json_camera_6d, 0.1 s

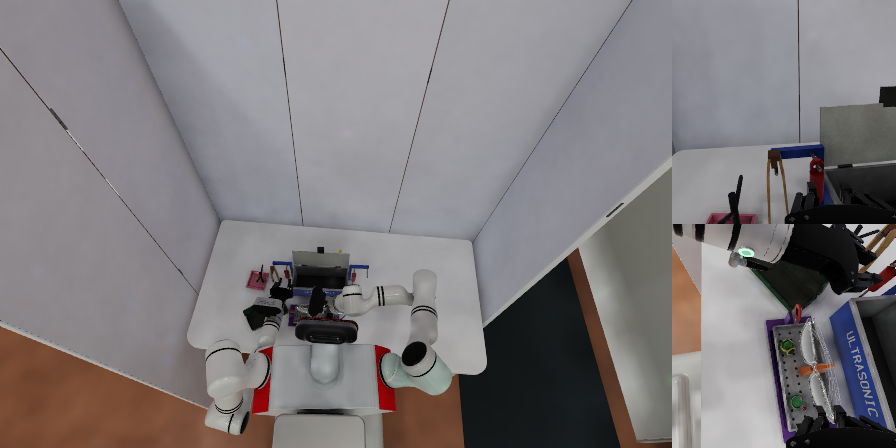R -33 322 1378, -25 31 92, 21 -91 36, 13. L -199 226 1428, 12 -62 78, 99 14 -4, 28. Camera 1447, 1 -54 -84
{"right": {"position": [-0.033, 0.322, 1.378], "rotation": [-0.945, -0.281, -0.166, 0.206, -0.908, 0.364], "gripper": 0.013}, "left": {"position": [-0.199, 0.226, 1.428], "rotation": [0.087, -0.772, -0.630, 0.989, 0.142, -0.036], "gripper": 0.028}}

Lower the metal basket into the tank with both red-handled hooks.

{"right": {"position": [-0.011, 0.319, 1.382], "rotation": [-0.887, -0.393, -0.245, 0.313, -0.898, 0.308], "gripper": 0.012}, "left": {"position": [-0.199, 0.227, 1.432], "rotation": [0.035, -0.793, -0.608, 0.999, 0.052, -0.009], "gripper": 0.028}}
